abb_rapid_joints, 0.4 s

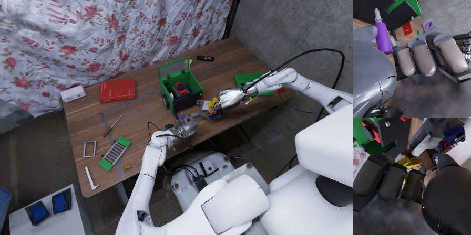R joints -57 -64 -8 -124 -54 48 13, 401 -105 158, 42 7 -90, -38 -89 -25, 16, tips -59 -149 230, -60 -175 228, -25 -142 141, -5 -144 132, 11 -151 128. L joints 58 63 24 -123 145 -13 42, 454 82 118, 92 -28 -28, -27 -96 6, 20, tips -68 149 214, -69 181 219, -35 149 126, -22 154 116, -3 163 109. Camera 30 341 963, 46 -23 -86, -45 -89 0
T_ROB_R: MoveAbsJ [-56.9,-64.4,-7.5,-123.9,-53.9,48.3,13.5], vmax, fine, tool0;
T_ROB_R: g_MoveTo 15.6;
T_ROB_R: Set_thumb [-59.3,-148.7,229.5];
T_ROB_R: Set_index [-59.7,-174.5,228.1];
T_ROB_R: Set_middle [-25.0,-142.1,141.5];
T_ROB_R: Set_ring [-5.2,-143.6,131.6];
T_ROB_R: Set_little [11.1,-150.9,128.0];
T_ROB_L: MoveAbsJ [58.2,62.9,24.3,-123.0,145.4,-12.7,42.4], vmax, fine, tool0;
T_ROB_L: g_MoveTo 19.9;
T_ROB_L: Set_thumb [-68.0,149.1,214.3];
T_ROB_L: Set_index [-69.4,181.3,218.5];
T_ROB_L: Set_middle [-34.9,149.4,125.5];
T_ROB_L: Set_ring [-21.6,153.7,116.2];
T_ROB_L: Set_little [-2.6,162.6,108.5];

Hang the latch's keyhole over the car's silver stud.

T_ROB_R: MoveAbsJ [-42.0,-59.1,-18.2,-123.6,-62.4,54.8,16.4], vmax, fine, tool0;
T_ROB_R: g_MoveTo 0.0;
T_ROB_R: Set_index [-59.7,-174.6,228.1];
T_ROB_R: Set_little [11.0,-151.0,127.9];
T_ROB_L: MoveAbsJ [58.0,63.0,24.3,-123.2,145.3,-12.9,42.3], vmax, fine, tool0;
T_ROB_L: g_MoveTo 0.0;
T_ROB_L: Set_thumb [-68.1,148.9,214.4];
T_ROB_L: Set_index [-69.5,181.5,218.6];
